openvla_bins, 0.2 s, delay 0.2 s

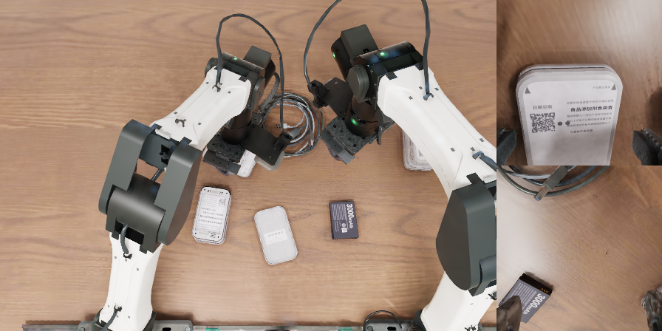R 186 -43 837, 2 35 94, 76 -62 21, 79. L -28 -23 919, -4 45 89, -41 81 -42, 71. Camera 890, -2 -33 -95

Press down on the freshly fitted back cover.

128 128 128 128 128 128 207 127 124 122 138 132 126 207
